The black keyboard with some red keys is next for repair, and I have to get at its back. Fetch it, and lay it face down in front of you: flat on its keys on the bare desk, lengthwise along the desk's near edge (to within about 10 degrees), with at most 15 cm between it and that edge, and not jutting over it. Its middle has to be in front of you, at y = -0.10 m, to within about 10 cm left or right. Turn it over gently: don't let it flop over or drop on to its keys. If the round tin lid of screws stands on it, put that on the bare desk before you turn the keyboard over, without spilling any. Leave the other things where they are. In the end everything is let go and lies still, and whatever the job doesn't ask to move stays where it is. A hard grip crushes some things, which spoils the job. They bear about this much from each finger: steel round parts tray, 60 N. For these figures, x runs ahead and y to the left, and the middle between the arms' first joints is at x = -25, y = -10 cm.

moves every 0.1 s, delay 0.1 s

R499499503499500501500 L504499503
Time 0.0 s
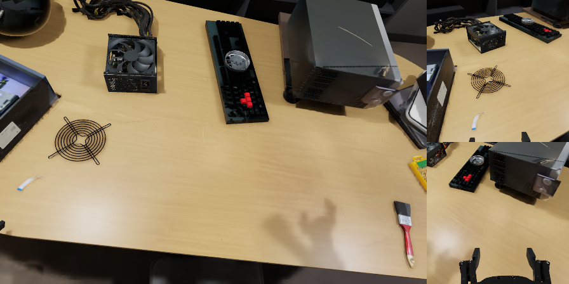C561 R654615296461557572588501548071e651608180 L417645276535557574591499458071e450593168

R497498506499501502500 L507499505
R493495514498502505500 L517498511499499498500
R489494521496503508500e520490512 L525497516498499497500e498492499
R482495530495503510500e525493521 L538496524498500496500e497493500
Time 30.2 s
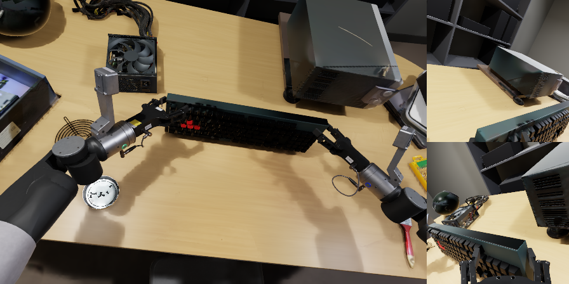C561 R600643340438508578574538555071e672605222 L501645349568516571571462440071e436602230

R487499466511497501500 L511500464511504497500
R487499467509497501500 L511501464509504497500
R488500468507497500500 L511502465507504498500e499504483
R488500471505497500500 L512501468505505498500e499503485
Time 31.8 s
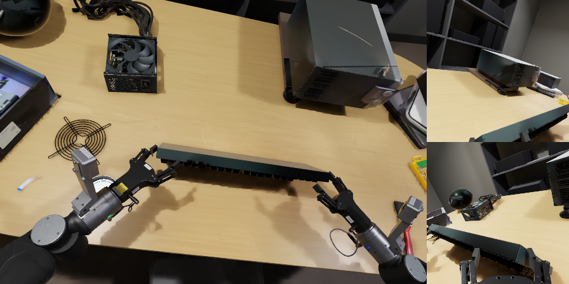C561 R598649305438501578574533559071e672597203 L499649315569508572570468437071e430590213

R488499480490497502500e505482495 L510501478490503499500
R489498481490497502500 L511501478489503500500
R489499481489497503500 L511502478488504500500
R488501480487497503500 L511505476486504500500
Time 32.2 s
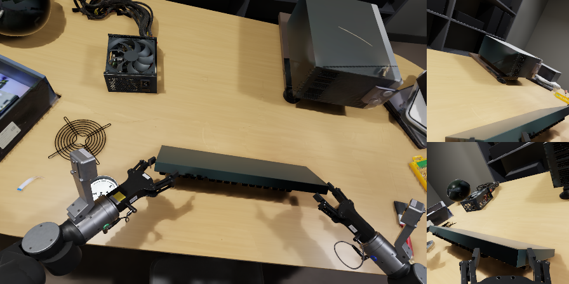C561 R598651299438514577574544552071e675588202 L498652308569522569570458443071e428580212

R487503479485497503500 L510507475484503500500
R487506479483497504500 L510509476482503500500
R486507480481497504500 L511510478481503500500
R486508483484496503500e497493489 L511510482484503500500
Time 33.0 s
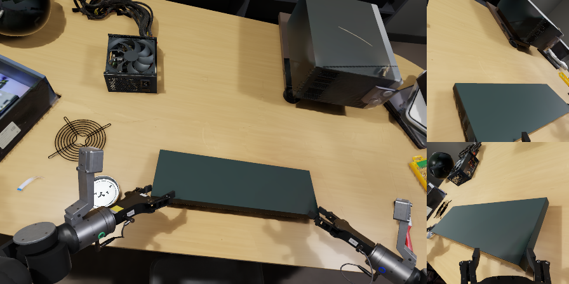C561 R597662289437540567572562531071e675581200 L497663298567549555572442463071e427572211

R489502494500497502500e496509493 L514504491499502497500
R489500494500497502500e495508491 L514502492500502496500
R489498495500498503500 L514500492500503496500
R489496496501498503500 L514499493500503496500
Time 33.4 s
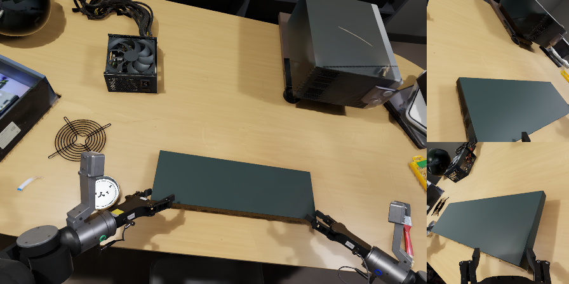C561 R596666288437541566572562530071e674583198 L497667296567549555573441464071e427574211

R489496497501497503500 L514499493500503497500
R490496497501497502500 L513499494500503497500
R490496497501497502500 L512498495500502496500
R492497498501497502500 L510499496500502496500
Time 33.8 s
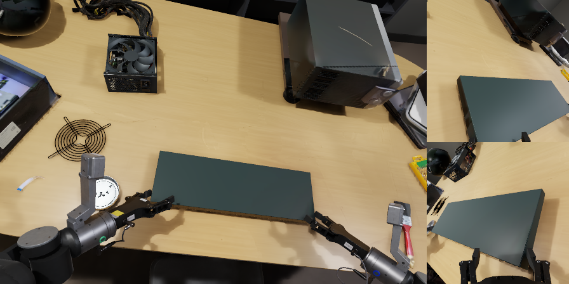C561 R596667287437541566572562530071e674585198 L497668296568549555572441463071e427575211

R494497498501498503500e497504495 L507499497500502497500
R494496499501498502500e497503495 L508498497500502497500
R494495499 L508497497500502498500
R494495499 L508497497
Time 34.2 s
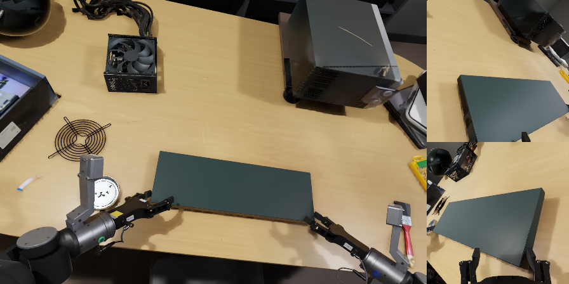C561 R597667287436540566571563531071e673586197 L497668296568548555571440463071e427576211

R494495499 L508497497
R493495499 L508497497
R493495499 L508497497
R494495499 L508497497
R494495499 L508497497
R494495499 L508497497
R494495499 L508497497
R494495499 L508497497
R493495499 L508497497
R494495499 L508497497
R498496499 L503498498
R502497498 L497498499
R508495498 L490495500
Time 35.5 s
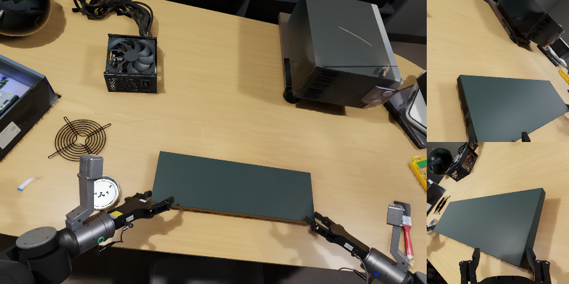C561 R597667287435540565571563532071e673585196 L497668295569548554570440463071e427575211

R515493498 L484493502
R521484497e492484479 L478483504
R523475496e485482468 L476473505
R521467498 L479466505
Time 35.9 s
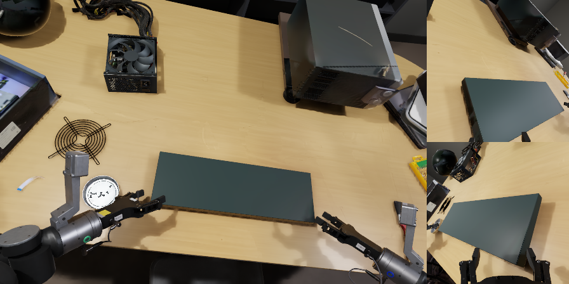C561 R602662286434539564569564533071e672581192 L491663295571547553569438463071e427569211

R517466498 L484465504
R510475498e479494472 L491473502
R507483499e478505474 L495481502
R505489502 L498490501
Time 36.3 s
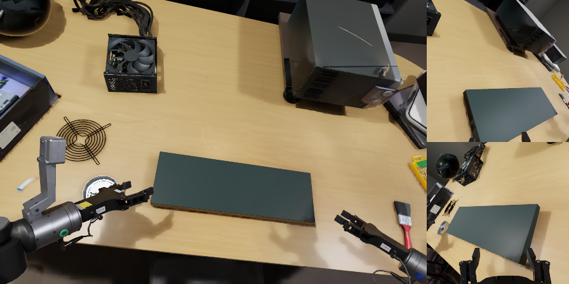C561 R608650285434540564570564532071e666575181 L485651296570547553570439462071e428558210

R502495502 L499496501
hold
hold
hold
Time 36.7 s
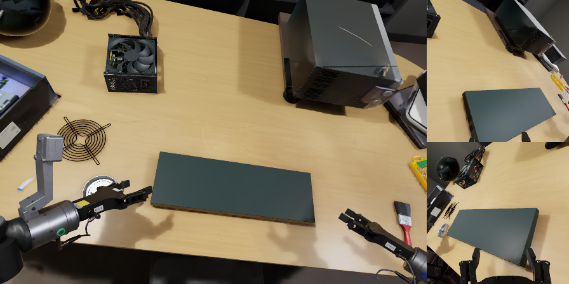C561 R609649286435539565570564532071e663576178 L485651296570547553570439462071e429556210

hold
hold
hold
hold
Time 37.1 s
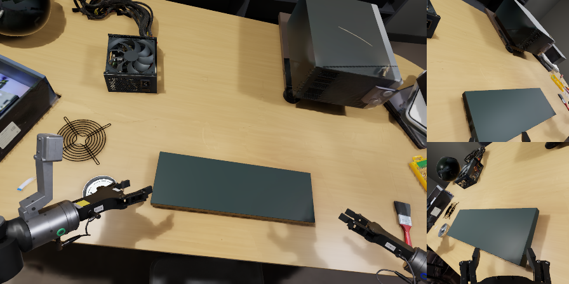C561 R609649286435539565570564532071e663576178 L485651296570547553570439462071e429556210

hold
hold
hold
hold
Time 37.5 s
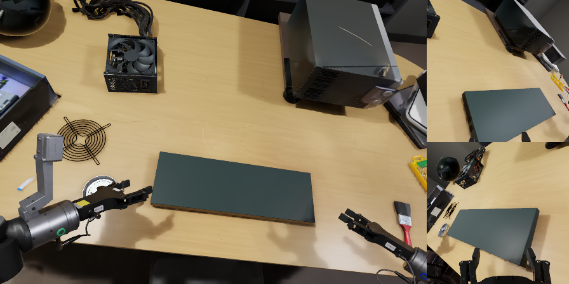C561 R608649286435539565570564532071e663576178 L485651296570547553570439462071e429556210

hold
hold
hold
hold
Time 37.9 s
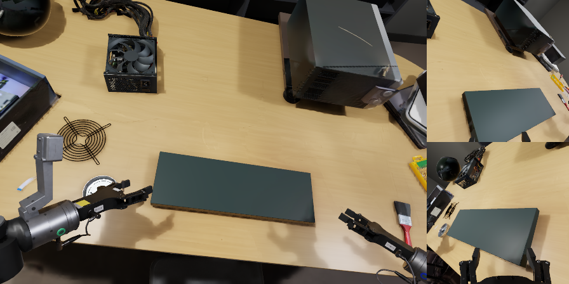C561 R608649286435539565570564532071e663576178 L485650296570547553570439462071e429556210

done
